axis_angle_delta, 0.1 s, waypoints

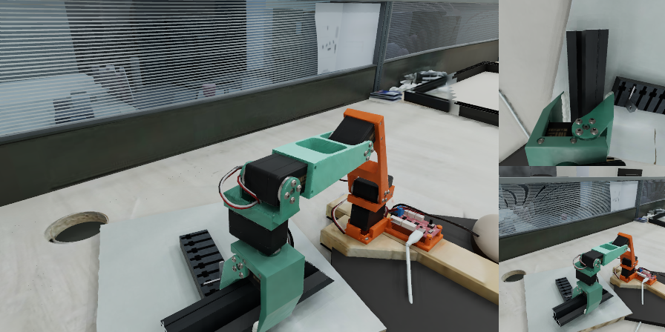R 101 169 51, 1 -2 -100, 76 -65 3, 41. Camera 53 400 298, 21 -88 -42, -97 -23 -1

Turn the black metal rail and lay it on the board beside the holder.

position: 0.1 1.2 -1.8; rotation: -0.08 0.02 -1.00 6.6; gripper: 0.0
